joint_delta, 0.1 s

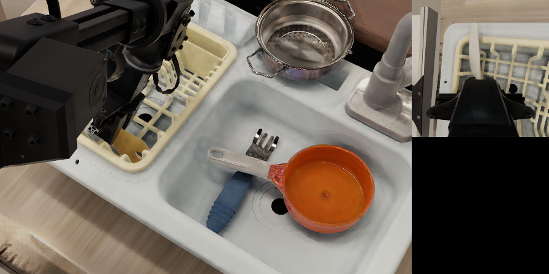R joints 13 19 19 21 72 -91, 261 108 74, -37 24 -90, 93 10 -36, 17. Camera 14 -158 622, 44 27 -85, 53 -85 0

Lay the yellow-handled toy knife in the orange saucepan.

R497516463491513507483
